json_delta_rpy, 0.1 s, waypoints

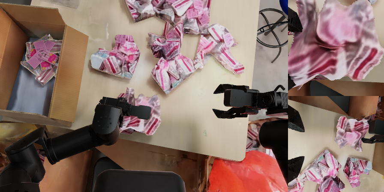R 379 -240 343, 14 47 -87, 99 0 16, 54. L 341 99 120, 6 -5 -100, -100 7 -6, 61. Camera 166 -7 1273, 22 2 -98, 8 -100 0

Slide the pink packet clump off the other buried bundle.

{"right": {"position": {"x": 0.4, "y": 0.2, "z": 0.3}, "rotation": {"roll": 0.2, "pitch": -0.1, "yaw": 0.0}}, "left": {"position": {"x": 0.5, "y": -62.0, "z": -1.3}, "rotation": {"roll": -1.4, "pitch": 0.2, "yaw": 1.4}}}
